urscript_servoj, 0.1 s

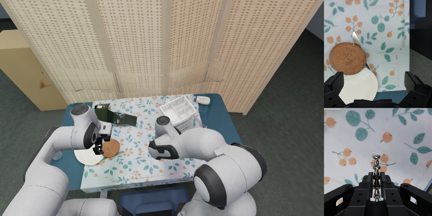R joints 56 -10 -33 -155 -9 146 45, 366 -87 132, -1 1 -100, -87 -50 0, 11. L joints -1 -41 0 -155 0 113 45, 327 247 295, 0 0 -100, -100 1 0, 85. Camera -92 -69 1140, 62 -2 -78, -4 -100 -1
servoj([0.9734, -0.1796, -0.5817, -2.7068, -0.1549, 2.5470, 0.7866]) # right
rq_move(223) # right
servoj([-0.0168, -0.7169, 0.0057, -2.6992, -0.0008, 1.9805, 0.7865]) # left
rq_move(0) # left

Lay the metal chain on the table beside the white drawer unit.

servoj([1.0072, 0.1301, -0.5604, -2.6960, 0.2067, 2.7983, 0.5130]) # right
rq_move(254) # right
